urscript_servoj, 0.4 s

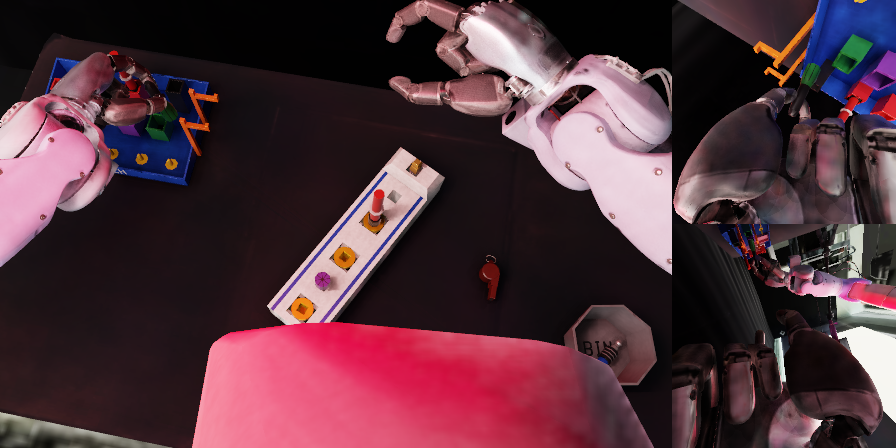R joints 79 -38 8 78 -76 -13 23, 539 15 298, 6 88 -47, -87 -18 -45, 35, tips -53 -66 200, -49 -110 200, -28 -75 101, -8 -76 93, 11 -84 84. L joints 60 -61 18 80 -65 -15 -23, 574 339 119, 42 -49 -77, 67 74 -11, 10, tips -43 86 191, -44 105 191, -28 79 96, -7 80 91, 13 87 82. Camera 172 37 790, 34 4 -94, 13 -99 0
servoj([1.3792, -0.6617, 0.1373, 1.3548, -1.3204, -0.2313, 0.3970]) # right
rq_move(160) # right
set_thumb([-0.053, -0.066, 0.200]) # right
set_index([-0.049, -0.110, 0.200]) # right
set_middle([-0.028, -0.075, 0.101]) # right
set_ring([-0.008, -0.076, 0.093]) # right
set_little([0.011, -0.084, 0.084]) # right
servoj([1.0494, -1.0579, 0.3127, 1.3961, -1.1385, -0.2659, -0.3961]) # left
rq_move(229) # left
set_thumb([-0.043, 0.086, 0.191]) # left
set_index([-0.044, 0.105, 0.191]) # left
set_middle([-0.028, 0.079, 0.096]) # left
set_ring([-0.007, 0.080, 0.091]) # left
set_little([0.013, 0.087, 0.082]) # left

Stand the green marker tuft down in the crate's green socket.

rq_move(152) # right
servoj([1.1008, -1.0453, 0.2076, 1.3584, -1.2621, -0.3300, -0.4436]) # left
rq_move(255) # left
set_thumb([-0.044, 0.086, 0.191]) # left
